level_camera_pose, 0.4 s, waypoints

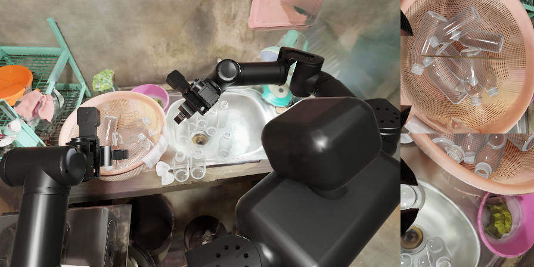R -64 792 646, -37 89 28, 60 0 80, 28. L -269 699 419, -4 83 55, 100 1 6, 80. Camera 972, 1 81 58, 100 -2 0
R484698411463589528560500580028 L433675355496583555600501506080

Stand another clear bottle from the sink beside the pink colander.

R484698401455588513527500596022
